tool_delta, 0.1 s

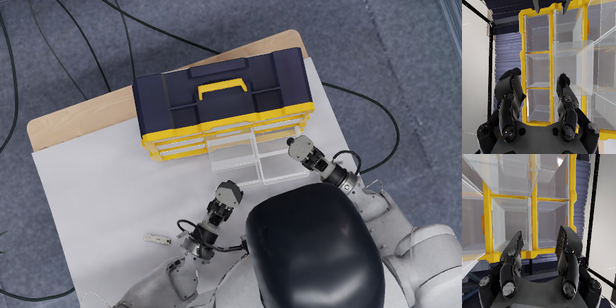R 146 1609 286, -78 -20 60, 6 -97 -25, 56. L 2 1596 179, 48 -15 86, -5 98 20, 55. Camera 1815, 0 99 16, 100 0 0

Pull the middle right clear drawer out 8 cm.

R501500500500500500499 L499498500500500500499
